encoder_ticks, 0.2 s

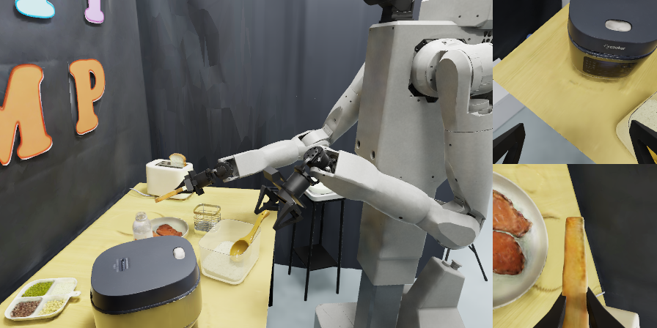R joints -28 -20 36 70 33 -34 8, 798 -175 184, 89 -8 -44, 38 -37 85, 14. L joints -11 4 -7 -127 40 54 -59, 494 249 293, 70 32 -64, 42 -91 1, 89. Torso joints -195. Base. Head 0 56. Camera 596 1007 725, -6 -94 -34, -100 6 0
1734,1822,2462,2846,2428,1659,2135,14,1925,2094,1971,604,2508,2664,1378,89,-195,0,0,2048,2048,2686

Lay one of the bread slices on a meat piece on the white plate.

1701,1836,2500,2791,2459,1685,2135,7,1925,2094,1971,604,2508,2664,1378,89,-195,0,0,2048,2048,2686
